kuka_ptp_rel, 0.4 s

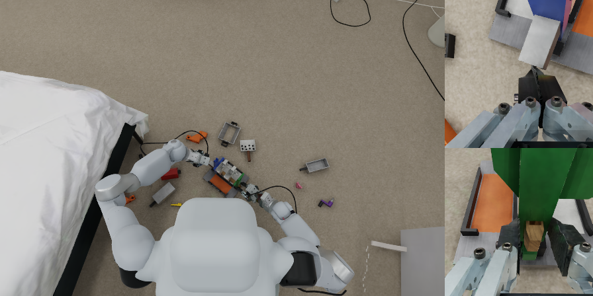R joints -69 55 -4 78 14 13 -20, 349 -97 66, 54 68 -50, 78 -62 -1, 26. L joints 13 -58 51 -65 3 -3 41, 475 67 72, 8 -49 -87, -92 30 -26, 0. Camera 43 -14 1495, 34 0 -94, 1 -100 0

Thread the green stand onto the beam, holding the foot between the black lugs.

R: PTP_REL {A1 0.85, A2 0.84, A3 -0.35, A4 -0.16, A5 -0.36, A6 -0.91, A7 0.15}
R: GRIP(13.3)
L: PTP_REL {A1 0.02, A2 0.04, A3 -0.02, A4 -0.37, A5 0.04, A6 0.41, A7 -0.13}
L: GRIP(0.5)
